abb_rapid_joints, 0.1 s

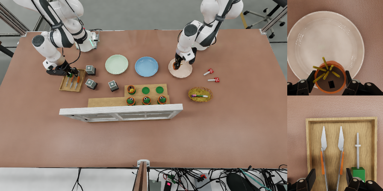R joints 15 -8 -24 -170 -11 167 7, 340 -561 66, 8 -1 -100, -9 -100 0, 62. L joints -17 -6 -28 -161 -6 153 -114, 262 277 80, -3 3 -100, 96 -28 -3, 60. Camera 823 26 935, -33 -2 -94, 0 100 -2
T_ROB_R: MoveAbsJ [14.7,-8.1,-24.4,-170.0,-11.3,166.6,6.9], vmax, fine, tool0;
T_ROB_R: g_MoveTo 62.1;
T_ROB_L: MoveAbsJ [-17.4,-6.0,-27.9,-160.8,-5.8,152.6,-113.7], vmax, fine, tool0;
T_ROB_L: g_MoveTo 60.5;

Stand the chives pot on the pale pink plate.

T_ROB_L: MoveAbsJ [-18.6,-8.1,-28.3,-164.0,-9.4,156.2,-115.8], vmax, fine, tool0;
T_ROB_L: g_MoveTo 45.7;
